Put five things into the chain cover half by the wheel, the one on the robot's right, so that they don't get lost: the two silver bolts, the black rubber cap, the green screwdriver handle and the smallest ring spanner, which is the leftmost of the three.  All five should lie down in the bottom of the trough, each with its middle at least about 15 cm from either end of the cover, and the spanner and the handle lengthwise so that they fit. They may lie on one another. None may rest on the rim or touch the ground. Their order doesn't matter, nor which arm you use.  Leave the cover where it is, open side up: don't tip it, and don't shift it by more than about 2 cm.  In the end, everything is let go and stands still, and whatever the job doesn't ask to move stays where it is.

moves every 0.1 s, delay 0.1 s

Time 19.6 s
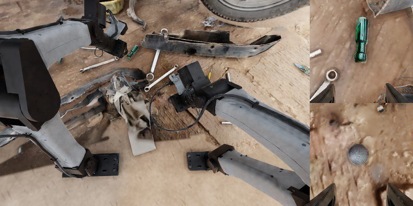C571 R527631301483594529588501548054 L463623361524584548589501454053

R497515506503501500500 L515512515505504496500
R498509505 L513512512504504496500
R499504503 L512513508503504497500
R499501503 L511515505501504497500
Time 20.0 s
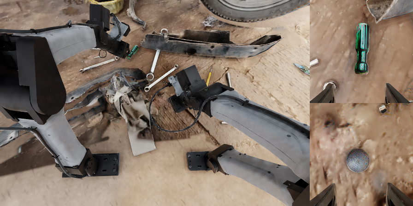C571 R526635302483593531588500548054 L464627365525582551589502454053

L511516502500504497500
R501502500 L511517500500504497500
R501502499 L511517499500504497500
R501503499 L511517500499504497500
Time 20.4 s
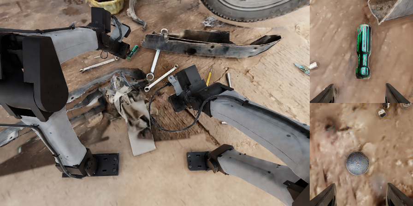C571 R526635303483593532588500548054 L464630366525582552589502454053

R501503499 L511515500499504497500
R501502499 L511512500499504497500
L511508500500504497500
L511507499500504497500
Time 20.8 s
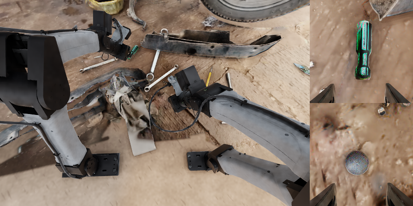C571 R526636302484593532588499548054 L464632366525582551589502454053

L511507499500504497500
L511508498499504497500
L510508498499503498500
L506506498
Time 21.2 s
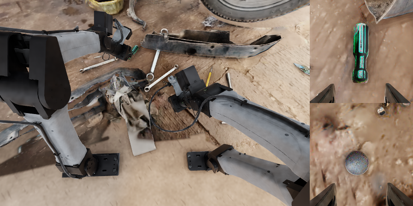C571 R526636302484593532588499547054 L466633366527581551588501452053

L503502499
hold
hold
hold
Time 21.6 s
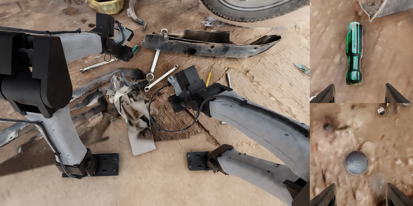C571 R526636302484593532588499547054 L467634365529581550587500451053

hold
R498504501 L498506506503500498500
R496509503 L497513513506501496500
R494513504500500501495 L497518514507501496500
R493515506500501501495 L496519514506500497500
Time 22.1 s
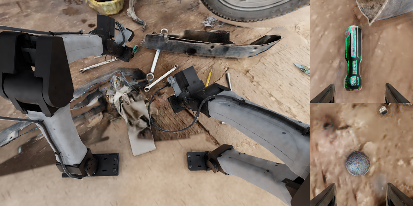C571 R526637302484593532588499548053 L468636367531579552586500449053

R493513508 L494514512505499498500
R492511509 L495509512505499498500
R493510510 L495509510504499499500
R494510509 L494512508
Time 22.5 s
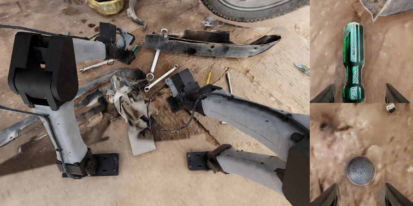C571 R524642303484594531588500547050 L469642369533577555586500449053

R495510508501500500500 L494509505501499500488
R497510506 L494505504501499500488
R499510503499500499500 L494500504501499499493
R501512500497500498500 L494498504
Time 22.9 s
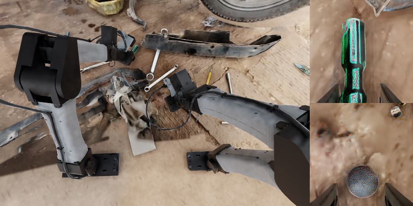C571 R523644305483593531588500547050 L469645370533577555586500449042

R502512498497500498500 L493499503501498500471
R503512497496500497500 L493500503500498500471
R503512497496500497500 L494500502500498500485
R503512496496500497500 L496500501500499500488
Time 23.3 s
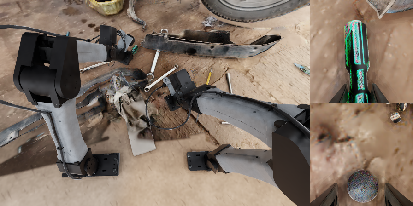C571 R522644306483593532588500547050 L468645370533576556586500449025

R503512496496500497500 L497500501500499500488
R504512496496500497500 L498500501500499500488
R504512495496500497500 L499485501
R504512495496500497500 L500470501
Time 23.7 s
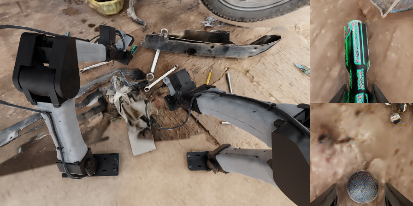C571 R522644306483593532588500547050 L467645371533576556586500449025

R504512495496500497500 L500468501
R504512495496500497491 L500454500
R504512495496500497491 L500440501
R505512494495500497495 L500432502
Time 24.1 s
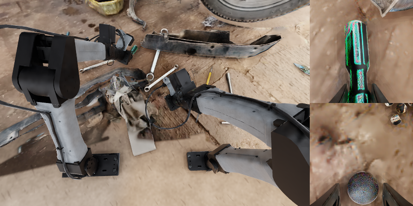C571 R522644307482593533588500548042 L467643369533578553586498449025

R506509493495500497491 L502422503505500500490
R506509493495500497491 L504421500505500500490
R506509492495500497495 L505427496503500500490
R506509492495500497490 L509429490
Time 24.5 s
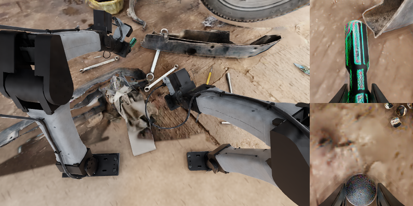C571 R521644307482593533588500548034 L467630371533577554586499449025

R506509492495500497490 L512431485
R506509492495500496492 L515430481
R506509492495500496492 L515439485503499500490
R506498492495500497492 L519444480503498500490
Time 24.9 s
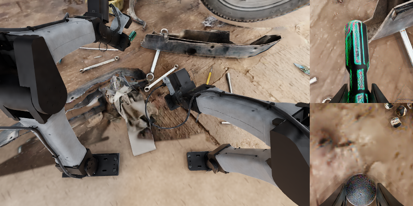C571 R521644307482593533588500548033 L469618368534578553586498448025

R506487493495500497490 L522450472503498500490
R505478494495500497490 L524454468502497500490
R505464498496500497490 L524463465502498500490
R504450505 L521473467501497501490
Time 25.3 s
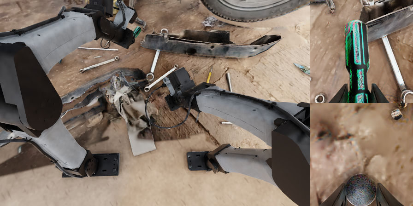C571 R523644305485595528588500548033 L477608362535576554585499447025

R503447509 L514482471501496501490
R508448513502503501490 L507483481501496501490
R515453515501506501490 L502480489503496500490
R518454517500507501490 L499476495504496500490
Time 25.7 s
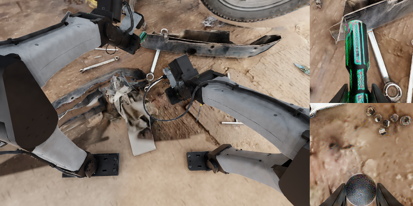C571 R523632309485594529589500545033 L482609355534578552585498447025

R519454521501508502490 L499476495504497500490
R520455523502508503490 L499476495504497500490
R521458524501508503490 L500476495504498500490
R515470515500505502490 L500478494504498500490
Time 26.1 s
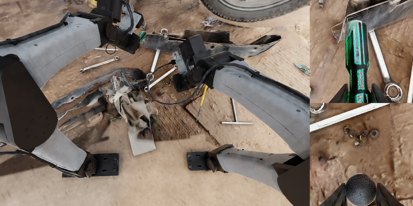C571 R529620317488594533594500535033 L481607355533578554586499449025

R514474517499505502490 L501485495
R516476519498505502490 L501496496
R520471527499507503490 L499505498
R514474520500505503490 L499507498
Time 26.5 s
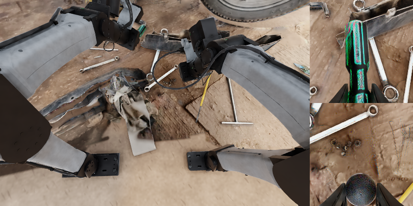C571 R535614325491593535596500527033 L482601354533575558587501450025

R513477519500504504490 L500506499
R515479521499505504490 L500504500
R520477529499507505490 L500504501
R515480522500505504490 L500503501
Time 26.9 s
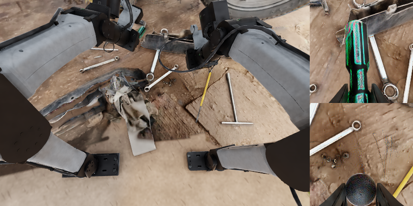C571 R540609333493593536598501518033 L481602354532576557587501450025

R513481521500505505490 L500503501
R514483523500505505490 L500503501
R519482532501507506490 L500503501
R516485524501506505490 L500503501
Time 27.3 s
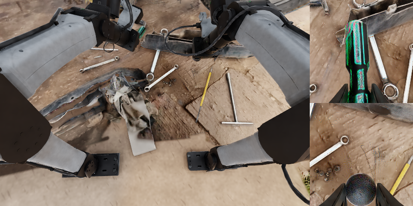C571 R546606342494593537599502511033 L481602354532576557587501450025

R514485520500506505490 L500503501
R511484518500505505490 L500503501
R512483522501505505490 L500503501
R513486519501505505490 L500503501
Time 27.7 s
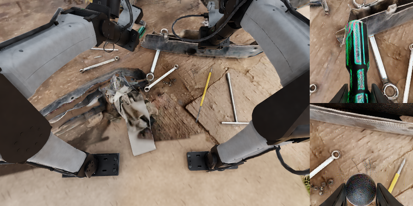C571 R552604351496592539600503504033 L481602354532576557587501450025

R509489511500504505490 L500503501
R506489509500503505490 L500503501
R505488508500503505490 L500502501
R505488509500503505490
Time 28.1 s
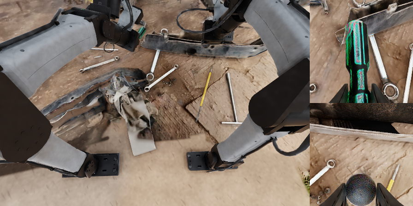C571 R555603356497592540600504499033 L481602354532576556587501450025

R505489507500502505490
R504489506500502504490
R504490505500502504490
R504489506500502504490
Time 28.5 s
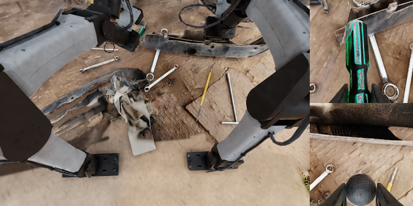C571 R557602358497592540600505497033 L481603354532576556587501450025

R504490504500502504490
R503491502500501504490
R501492500500500504490
R500491500500500504490
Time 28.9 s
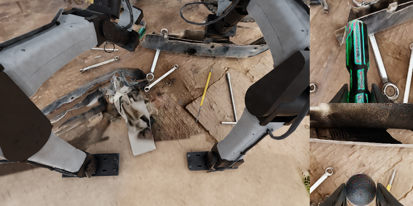C571 R558602359497592539600505495033 L481603354532576556587501450025

R500491500501500504490
R500491500501500504490
R500492500501500503490
R500493500
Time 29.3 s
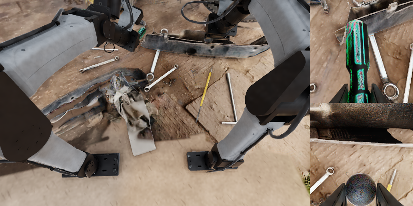C571 R558601360496592539600507495033 L481603354532576556587501450025

R499495500
hold
hold
hold
